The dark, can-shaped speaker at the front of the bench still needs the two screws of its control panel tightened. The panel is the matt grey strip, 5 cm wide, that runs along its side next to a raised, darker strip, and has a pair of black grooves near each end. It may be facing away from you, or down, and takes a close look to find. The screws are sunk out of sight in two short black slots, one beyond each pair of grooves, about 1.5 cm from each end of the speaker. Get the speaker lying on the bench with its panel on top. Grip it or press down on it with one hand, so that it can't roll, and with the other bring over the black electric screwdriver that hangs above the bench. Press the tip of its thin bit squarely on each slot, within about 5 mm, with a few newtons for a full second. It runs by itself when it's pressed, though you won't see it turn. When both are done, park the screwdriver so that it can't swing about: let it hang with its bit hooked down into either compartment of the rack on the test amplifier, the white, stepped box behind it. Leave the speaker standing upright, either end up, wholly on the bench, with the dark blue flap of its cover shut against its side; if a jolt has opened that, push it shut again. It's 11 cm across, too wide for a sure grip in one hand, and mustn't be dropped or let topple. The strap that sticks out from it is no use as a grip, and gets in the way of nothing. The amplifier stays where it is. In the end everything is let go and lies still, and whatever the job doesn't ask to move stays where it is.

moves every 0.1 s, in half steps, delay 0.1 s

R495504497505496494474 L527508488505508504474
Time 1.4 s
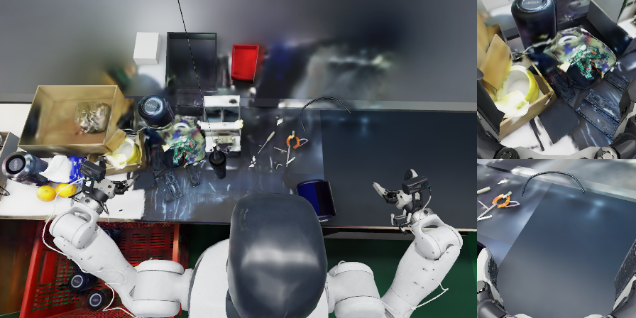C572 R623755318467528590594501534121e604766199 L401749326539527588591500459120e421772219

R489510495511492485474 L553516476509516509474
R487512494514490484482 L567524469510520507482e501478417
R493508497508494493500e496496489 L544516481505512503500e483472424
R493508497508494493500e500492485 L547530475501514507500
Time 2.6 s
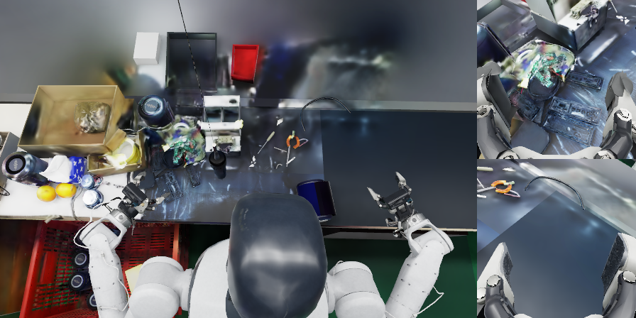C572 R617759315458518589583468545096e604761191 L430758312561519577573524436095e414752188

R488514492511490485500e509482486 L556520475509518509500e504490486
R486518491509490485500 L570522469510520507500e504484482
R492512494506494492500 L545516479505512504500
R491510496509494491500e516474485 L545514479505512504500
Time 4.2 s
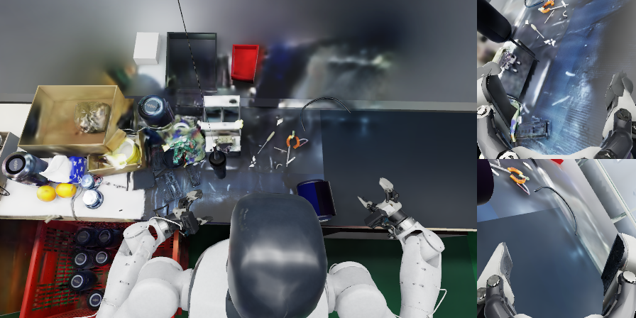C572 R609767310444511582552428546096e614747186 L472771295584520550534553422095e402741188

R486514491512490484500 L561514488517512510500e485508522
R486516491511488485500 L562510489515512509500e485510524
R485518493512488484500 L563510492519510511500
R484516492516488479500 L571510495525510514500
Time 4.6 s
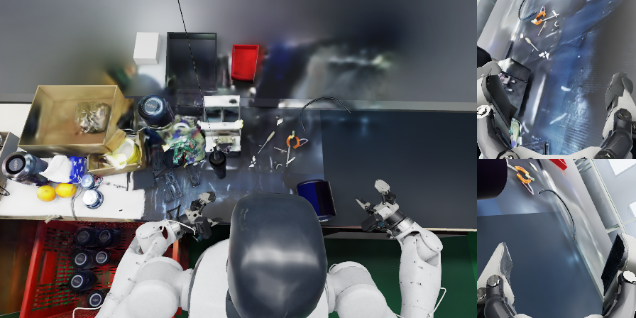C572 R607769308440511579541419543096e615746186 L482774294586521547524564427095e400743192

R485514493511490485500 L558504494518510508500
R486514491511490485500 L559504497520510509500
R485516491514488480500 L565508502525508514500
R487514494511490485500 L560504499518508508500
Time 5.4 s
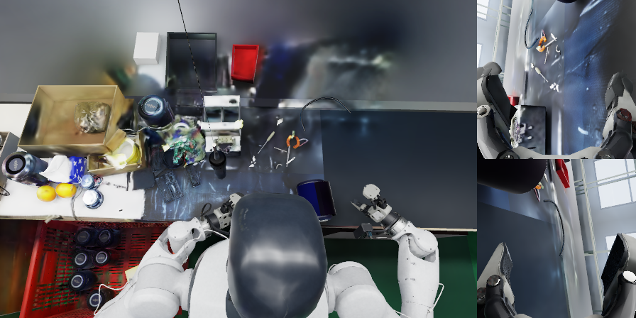C572 R601775305431513571512405529096e617746188 L506778294587524544502586448095e404755203

R485516491515486483500 L568508505525508514500
R488512492512490484500 L561502502519508507500
R488514492512490484500 L561504502518508508500e514530546
R484514492516488481500 L566510504525508514500e513530561
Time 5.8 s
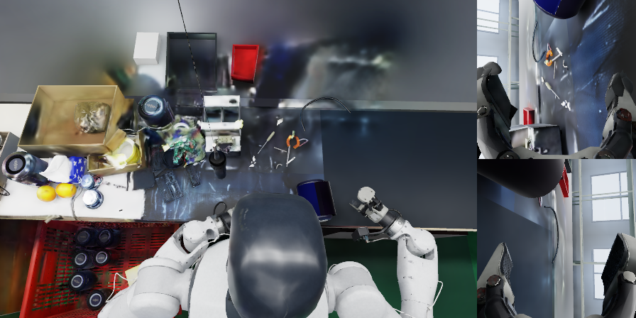C572 R598777304427515567499402520096e618746189 L517780294587525543493592462095e408762209

R485512493511490485500 L559504501520510509500
R485512493511490485500 L559504501518510508500
R485514493512488484500 L560508504521508512500
R485512493511490485500 L559506501519508511500e511516571
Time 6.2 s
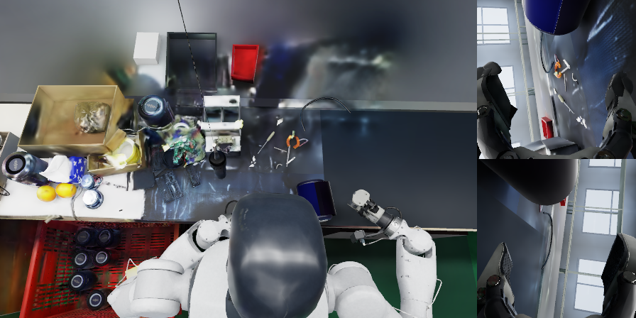C572 R596780302424518563485402510096e618747190 L529781295587526542483596477095e411767219

R493508497506494492500 L536504499511504505500e489502566
R493506497505496494500 L527504499510506507500
R494506495506494492500 L527508499510506507500
R493506497506494492500 L529504500511504505500
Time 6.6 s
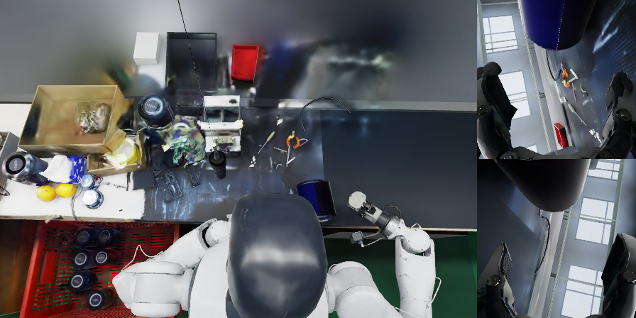C572 R594781301423520561478403504096e618747191 L536783296587527541477596486095e412769230

R493506497505496494500 L525504498507502503500e498498552
R495504497504496495500 L521502499505502503500e492492560
R495504497502498496500 L515502500508504506500
R496504498502498496500 L513504500506504505500
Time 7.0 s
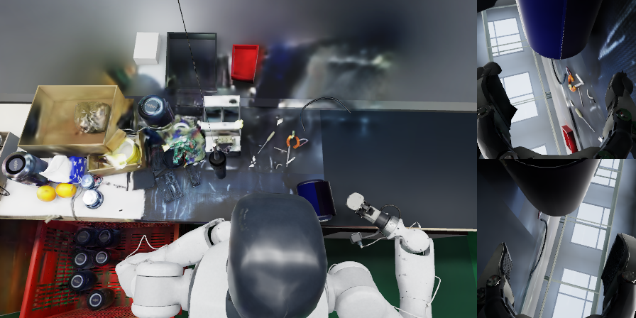C572 R593782301422521559474403500096e618747191 L540783296587527542475596491095e413769237

R495504497504498495500 L515502500505502503500e499494539
R496504498504498495500 L516502499504502502500e498492547
R496502498 L512502499505504504500
L504504500
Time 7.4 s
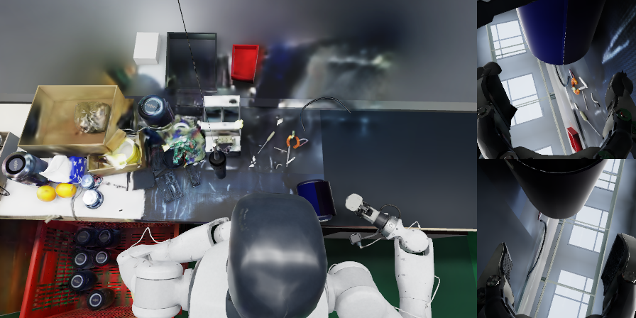C572 R593783300422522559471404498096e618747191 L543783296587527541473596495095e413768244

hold
hold
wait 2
R476512495500498500500 L527508499
R457518493 L548516500
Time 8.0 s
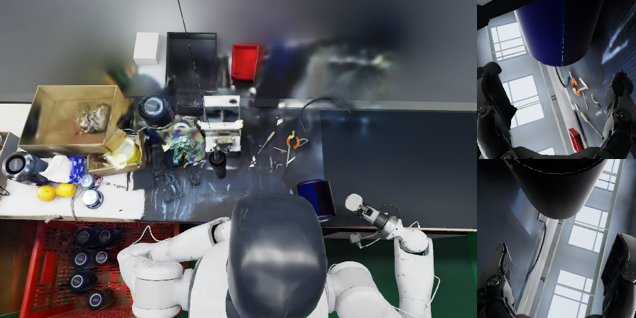C572 R592783300422522559471404497096e618748191 L544784296587528541471596496095e414768245

R453518491500496500500 L553516500499498497500
R474510494 L528510502e517498539
R481506498 L524508500e510492549
R481506498 L525508503
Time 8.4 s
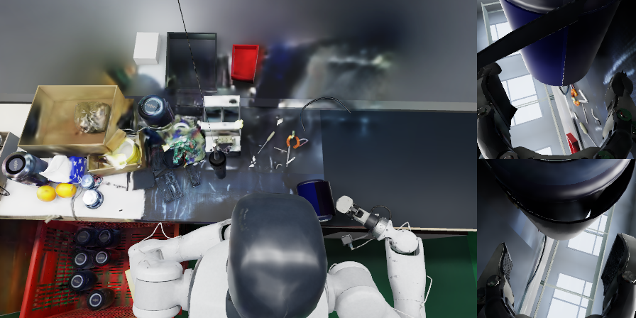C572 R585786299421522557470405497096e617748189 L552786296587527542473596494095e420770248

R479506497 L526508501
R484506497 L522506501
R486504498 L517504501e513494528
R492502498 L511502501e505490531
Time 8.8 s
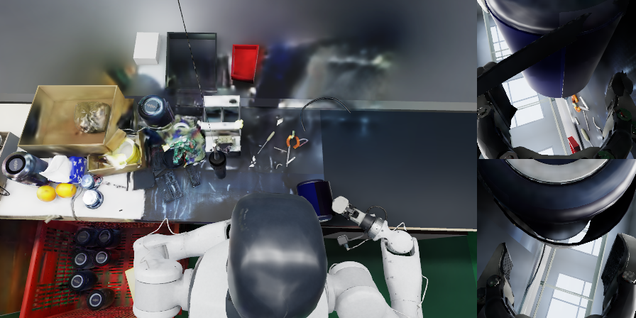C572 R582787299421522557470405496096e615749189 L556788297587527542472596495095e424770253

R492502498 L510500502
R490504498 L513504501
R488506497 L514504502
R488506497 L513504501
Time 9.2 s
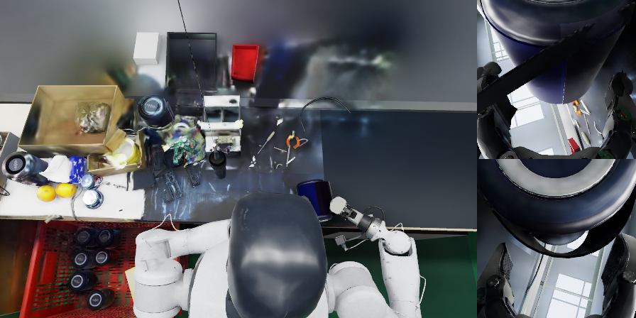C572 R580788299421522557470405496096e615749188 L558789297587527542472596495095e425770257

R492502498 L508500502e506494520
R496500500497500501474 L504498500500500500475e502492519
R500502500497500501474 L503498499502502501475
R503508499498500499481 L500502500500500500483
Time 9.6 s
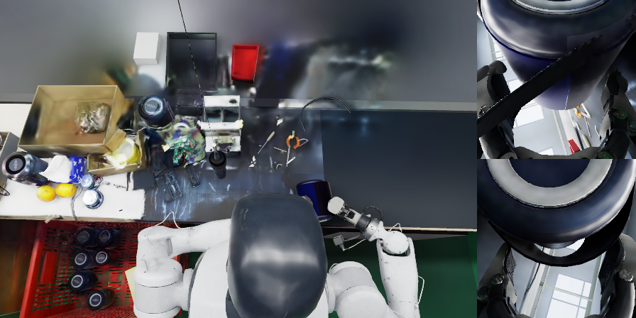C572 R578787299421521557472404496085e614749188 L560789297587527542472596495082e427769259

R504510495497500496489 L501498498500500500493
R503508495496500498490 L501498498500500500494
R501510494496500498490 L501498498500500500494
R500510496496498498491 L501500498500500500504
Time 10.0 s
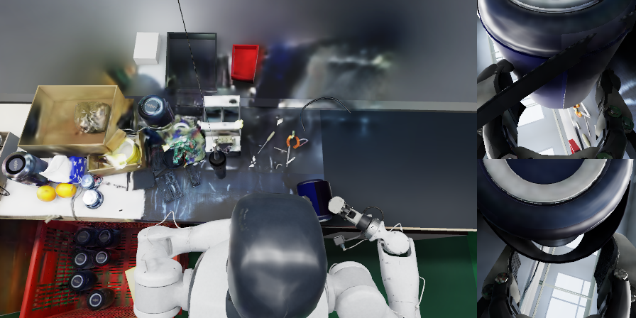C572 R579786299421521558471404496080e615749188 L560789297587527542472596495076e426769259

R500510496
R500510496
R500510496
R500510496
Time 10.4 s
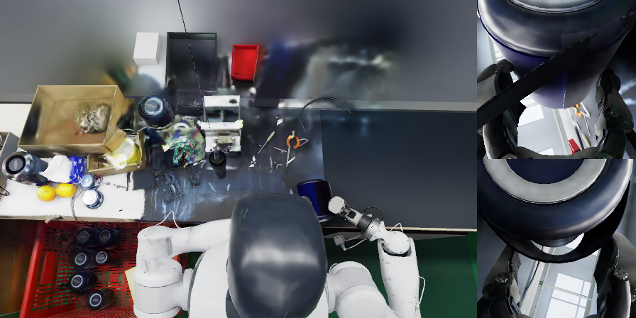C572 R579786299421521558471404496079e615749188 L560789297587527542472596495075e427769260

R500510496
R500510496
R500510496
R500510496
R504490497 L508480502
R507472499 L514460504
R526464510500502500492 L539454516501502498500
R544466520502502501494 L561456531503504495500
R529482514500500500494 L547472522500504496500
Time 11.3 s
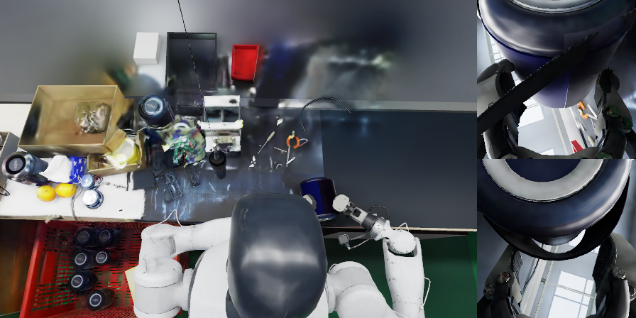C572 R584782300423523559470404498076e616747188 L564785299586529541470595495074e431769262

R529486514502500501494 L547476522500504496500
R540486519502500501504 L561476526502506496500
R535484519 L558474527502504496500
R537488520502500501500 L558478527502504496500
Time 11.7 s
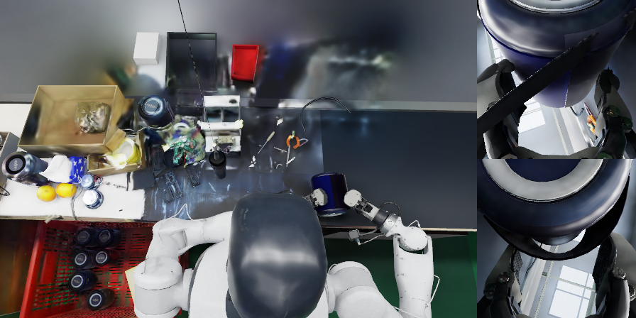C572 R593781304425523562470405499076e619747191 L574783304587529539470595496074e440769266

R545494521 L567484527500506496500
R534492516502498501500 L557482524500504496500
R534496518502500501500 L555486524500504496500
R534502516e522490528 L555492524500506496500
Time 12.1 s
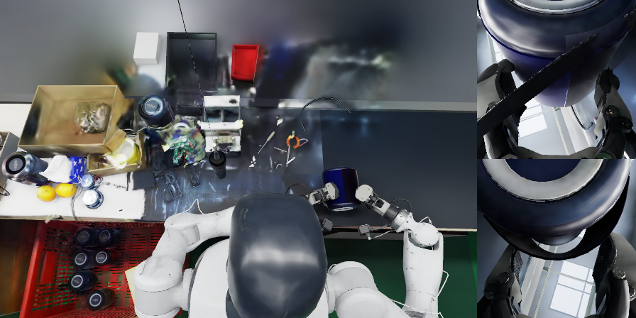C572 R604780308427523564470405500076e622747196 L584783308588529537470595497074e450767270

R532502517e525488532 L555492524502504496500
R512500508499496502500 L533488513
R508500506 L529488509
R508500506502498501500 L531490510500504496500
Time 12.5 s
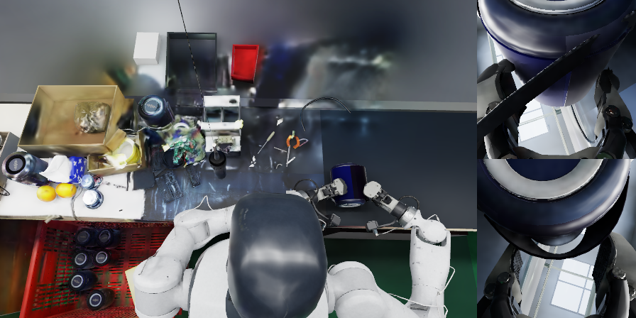C572 R611782312428523565470405501076e626745201 L592784312589529535470595497074e458764272

R509498509 L533488511
R506498507 L527488508
R502496505 L523486507
R498496504e513488510 L520486505e516486514
